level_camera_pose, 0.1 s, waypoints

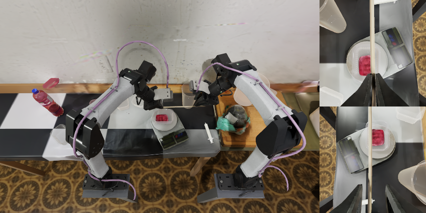R 159 645 427, -57 82 -1, 1 2 100, 28. L -6 672 419, 51 86 1, 1 0 -100, 4. Camera 883, -1 85 53, 100 2 0
R540661357443582499501502600028 L498668355551586501501500400004

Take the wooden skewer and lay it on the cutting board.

R540661357443582500501501600027 L504669357549587499500499400000
